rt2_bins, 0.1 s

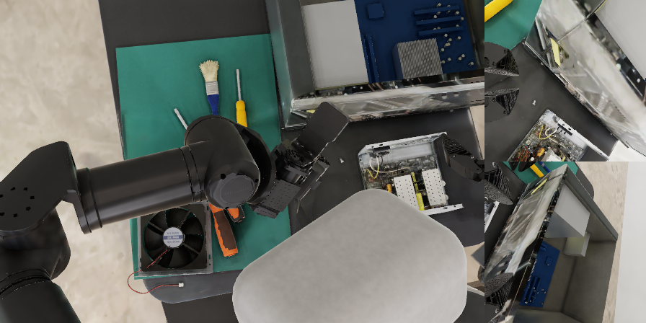R 260 -335 252, 77 22 -60, 26 -96 -2, 92. L 300 -121 96, 22 -42 -88, -85 -52 3, 17. Camera 151 62 1157, 16 -5 -99, -32 -95 0

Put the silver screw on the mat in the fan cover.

0 128 128 128 128 128 128 0 125 127 125 128 128 124 209
